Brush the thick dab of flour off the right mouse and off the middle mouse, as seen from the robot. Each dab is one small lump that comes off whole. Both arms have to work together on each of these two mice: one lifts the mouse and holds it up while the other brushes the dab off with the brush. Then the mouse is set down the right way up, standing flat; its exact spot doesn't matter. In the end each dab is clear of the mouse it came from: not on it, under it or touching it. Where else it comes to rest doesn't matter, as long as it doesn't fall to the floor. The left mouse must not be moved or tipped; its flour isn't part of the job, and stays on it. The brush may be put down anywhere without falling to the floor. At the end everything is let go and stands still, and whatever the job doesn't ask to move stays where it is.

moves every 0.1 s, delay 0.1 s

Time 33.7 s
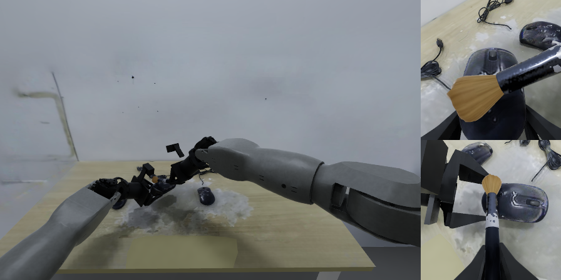C527 R465622404438575523556522580013e577571317 L449639412556553564570512430058e396614271 E500527

R491511506
R490507507
R491504508
R493504509
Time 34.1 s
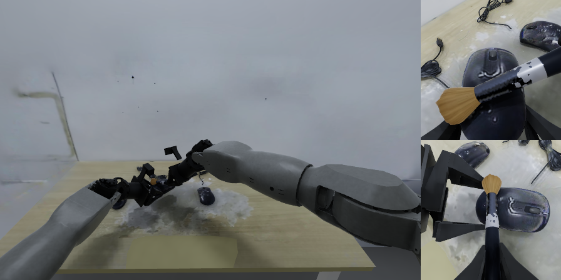C527 R461625406437575523556523580013e570572317 L449639412556553564570511430058e396614271 E500527

R498504507495499503490 L502497498493498502490
R502504506491498505490e483506498 L504496495486497505490
R509504508489499505490 L507489496484497506490
R511507506489499504490 L508484498485496505490
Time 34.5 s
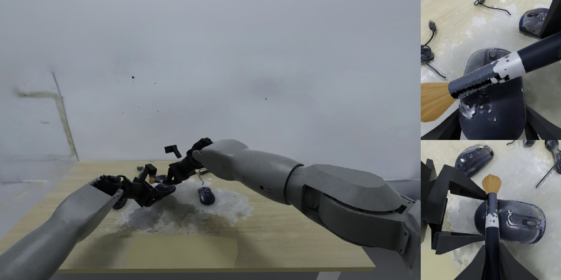C527 R461625409432572514552534579013e564573317 L450641409550566556572503431058e397612274 E500527

R512506504489499504490 L506485499484495506490
R511506503489498504490 L509489497484497506490
R510505503489498505490 L511490498484497506490
R511506504490499504490 L509488499484496505490
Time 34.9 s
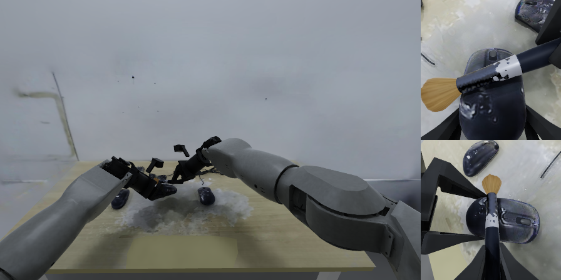C527 R466627410426568500546550573013e557574316 L455638407542580542575495434058e398604281 E500527

R507505503494500502490 L501488500488496504490e477420527
R503505503e475508493 L487486502491495505490e478428520
R503497504e474503493 L481485504493495504490e480437515
R506492506e466499492 L482486504495495503490e484448511
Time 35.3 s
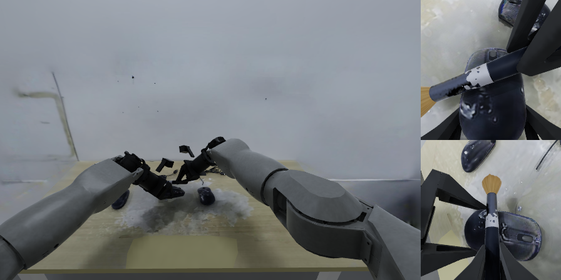C527 R469627411425566495544555571013e548576314 L459638406541584535575490435058e395593287 E500527

R507492508 L484487504497496503490e486466508
R504487506 L488487505500497502490e488485505
R513490500 L492489506
R522493492e585512515 L496496503
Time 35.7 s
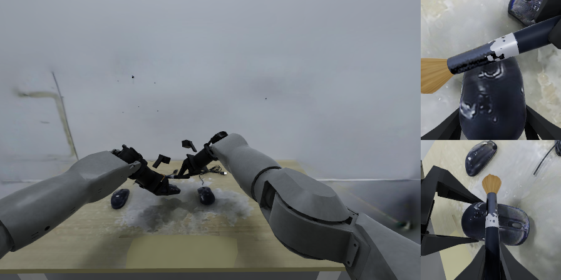C527 R470622414426567496545554571013e545575313 L455634408538586535578491438058e392583289 E500527

R534494485e604513514 L498503500e494492503
R545497483e602512510 L498503500e494489504
R547497482e593508506 L497496503
R540496481e580503503 L498491505
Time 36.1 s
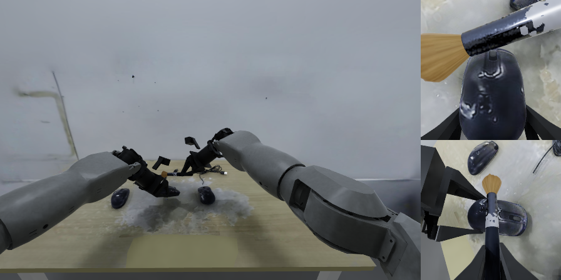C527 R474621411425566497545555571013e561578315 L453637407538586534578490438058e389582289 E500527

R531498483e560500502 Le494488503
R525499487e545497501 L499508497e494486504
R518499493 L499502499
R511498497 L500494504
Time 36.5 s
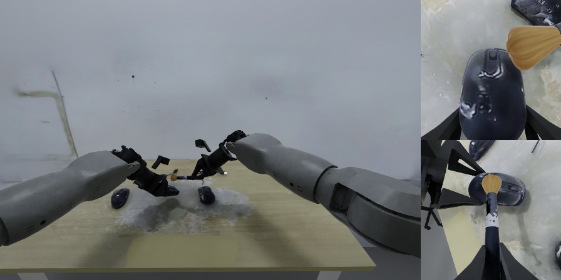C527 R484621406426567496546555570013e578578315 L452637406537586534578491438058e389579289 E500527

R506500495 L499499502
R506500495e514493502 L499507498e496489503
R508501496e514492502 L500507497e496489503
R511498499
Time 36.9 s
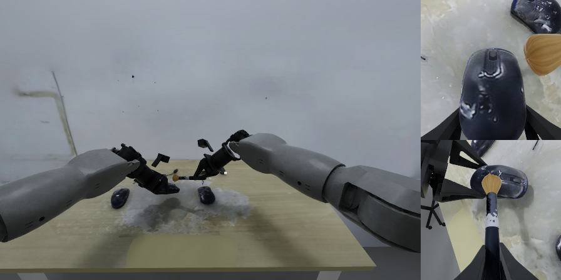C527 R485621403426567494545556570013e583576315 L452639406537587533578490438058e388577290 E500527

R507497501 L500493504
R503500500
R501502500 L499508497
R499502499 L500506498
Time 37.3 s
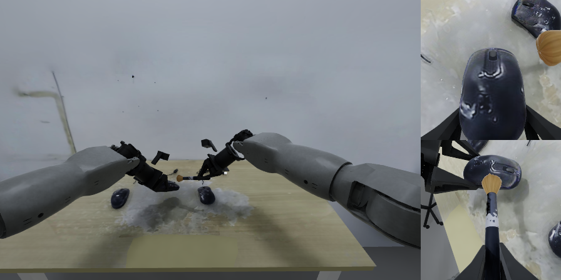C527 R488620404426567496545555570013e585575315 L452636407537586535578491438058e388576290 E500527

R500502500 L500502499
R500502500
R500502500
R500502500
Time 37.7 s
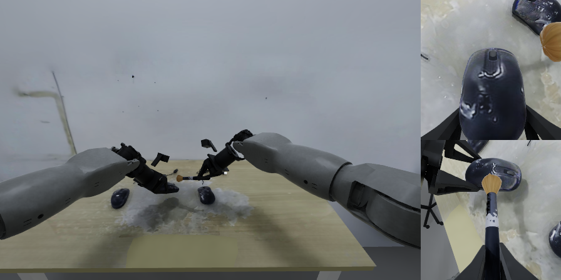C527 R488620404426567496545555570013e585575315 L452636407537586535578491438058e388576290 E500527

L500502500
L500502500
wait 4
R505501499 L502504499502500498490
R511501497502500499490 L504507499504501497490
R524501495504500498490 L506513496508500495490
R537501495505501497490e541492492 L507522493511500494490
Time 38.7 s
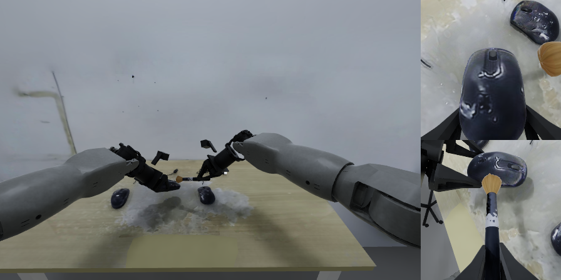C527 R489620402427568496545553572013e590574314 L454635409540581542578494437058e386577288 E500527

R545500496506502497490e546490489 L508528488511500493490e487517482
R545497496507502497490 L506528489510500494490e489515484
R540497495506502498490 L505521492509500494490
R539499493505502498490 L506515495510500494490
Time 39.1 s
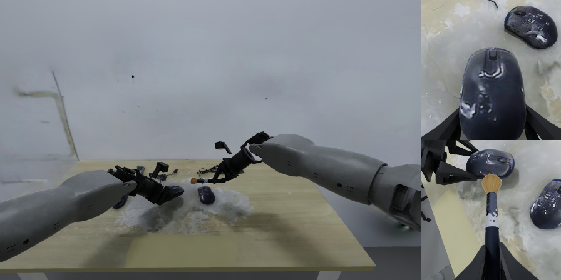C527 R505621399429571503548545575013e605572309 L457644406548569554577496436058e383583282 E500527

R540499493506502498490 L507518494510500494490
R539499493506501498490 L507518493509501494490
R541499494506501497490 L505521493507501496490
R541498494506502497490 L503522494505500497490
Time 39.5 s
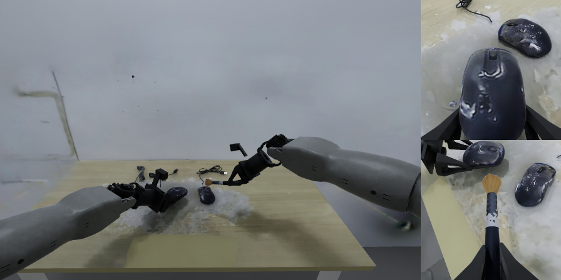C527 R519620397432572510551537578013e619571303 L460648405554557562576498435058e382588279 E500527

R539497493506502497490 L503520495505500498490
R540500493506502497490 L503518496503500499490
R539500493506501497490 L502518497
R536500493505501498490 L501516498
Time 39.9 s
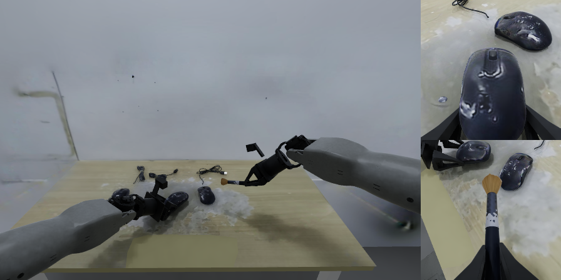C527 R532619394434573518553528580013e629569296 L461653404555553565576500435058e382591277 E500527

R525500496503501498490 L502511500
R520500497503501499490 L503509499
R517500496503501499490 L502507499e502509498
R515501495503500499490 L502507498e502509498
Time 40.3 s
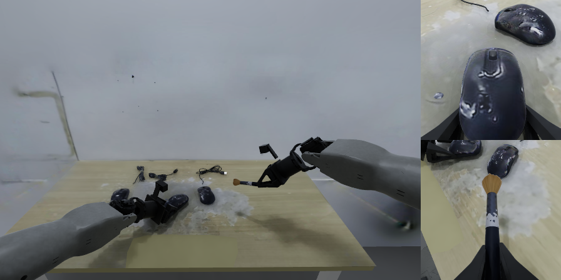C527 R540618392436573521554524581013e636568291 L461655404555552566577500436058e382592277 E500527

R517501498 L501510497
R514501498501501499490 L502510496
R509500498 L502508497
R507500498502500499490 L502506498
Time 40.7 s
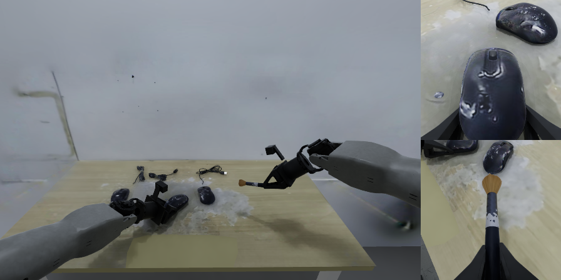C527 R545619391437574523555522581013e639568289 L461656404555552565577500436058e383593277 E500527

R508500498 L502504499
R509501497 L502504498
R510501499501501499490 L502504498
R507501500 L502504499
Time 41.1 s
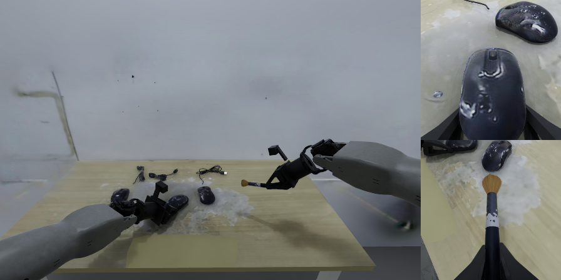C527 R548619391438574525555520581013e641568287 L461656404555552565577500436058e383594277 E500527

R503501499 L501503499
L501502499
hold
L499502500
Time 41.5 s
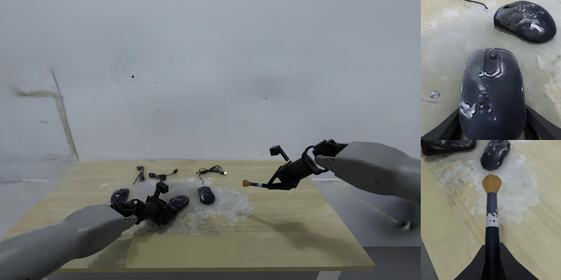C527 R548618391438574525556519581013e641568287 L461657404555552565576500436058e383594277 E500527

L499502500
hold
hold
hold
L500501500500500499533
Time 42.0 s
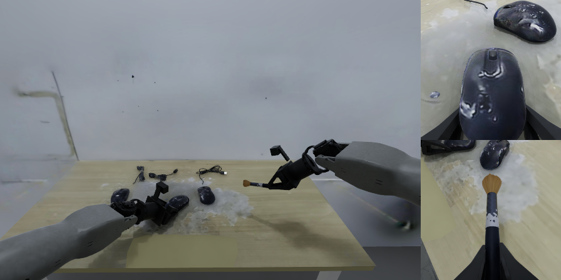C527 R549618391438574525556519581013e641568287 L461657404555552565576500435058e383594277 E500527

L500501500500500500533
L499502500500500500525
L499501500500500500506
hold
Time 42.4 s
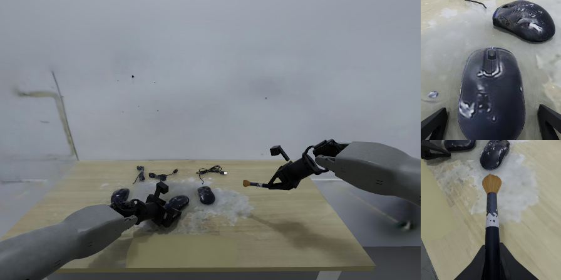C527 R549618391438574525556519581013e641568287 L461657404555552565576500435089e383594277 E500527

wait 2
L500495501
L501489500
L502479501500498500500
L503469502
L509466505501493499500
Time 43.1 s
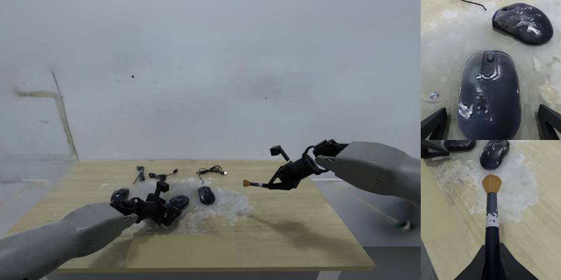C527 R549618391438574525556519581013e641568287 L462652403554553565577499436089e382593277 E500527

L514470506501489500500
L526484503500486500500
L535495503499484500500
L543500503499483499500e528528515
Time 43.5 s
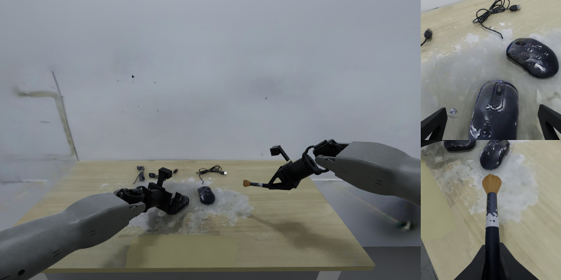C527 R549618391438574525556519581013e641568287 L465641408536552577590502457089e385593279 E500527

L547503501499484498500e534532516
L546508500498483498500
L543509500498482499500
L531505500499491499500
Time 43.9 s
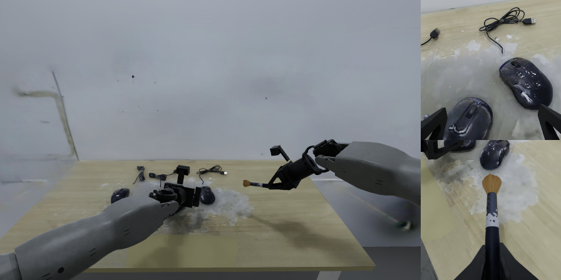C527 R549618391438574525556519581013e641568286 L480641409514553584598501483089e397602285 E500527

L530500502500492498500
L518500504500488500500
L518500505500487500500
L522502500500495498500e523516505
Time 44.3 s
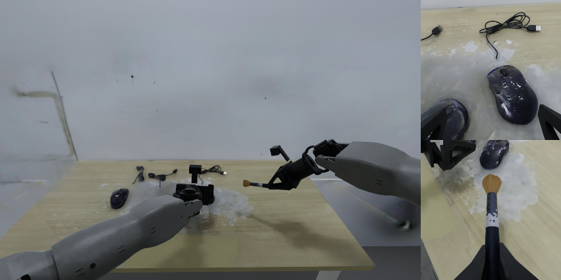C527 R549618391438574525556519581013e641568286 L486640412501552585600501498089e407607290 E500527

L520503499500496498500e521515503
L514506500499495500500
L510505501499494501500
L510502502500495500500
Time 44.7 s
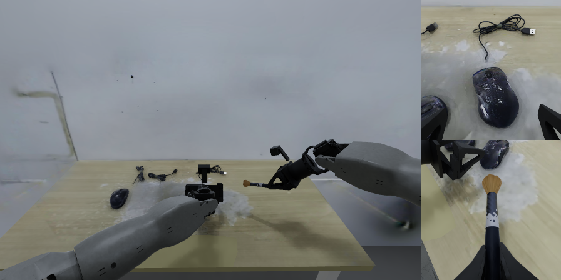C527 R549618391438574525556519581013e641568286 L493640411496552585600501504089e415611292 E500527

L512501501500496499500
Re500506500 L509501500
Re500506500 L507502500500497499500
R499503499 L506502501500496500500e526533488
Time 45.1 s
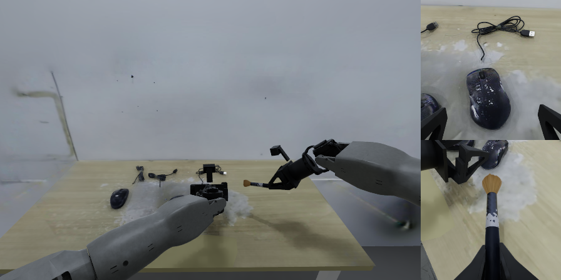C527 R549618391438574526556518581013e641568286 L496640412493552585600500508089e421614292 E500527

R500502499 L506502501499496500500e544554475
L508508496e537547477
L510517491497499499500e526533483
L508518491497500499500e513518490
